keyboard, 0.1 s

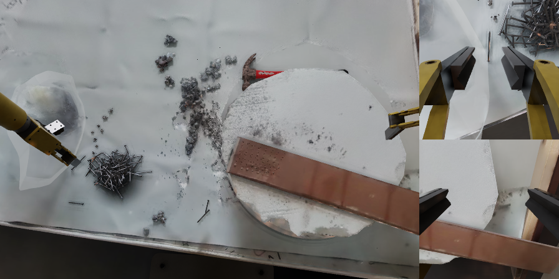R 416 731 284, -1 100 0, 100 1 -7, 91. L -429 832 289, 0 100 1, 77 1 -64, 36. Camera 896, -5 93 37, 100 6 0

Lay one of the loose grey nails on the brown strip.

L> f5 s1 e1 x15
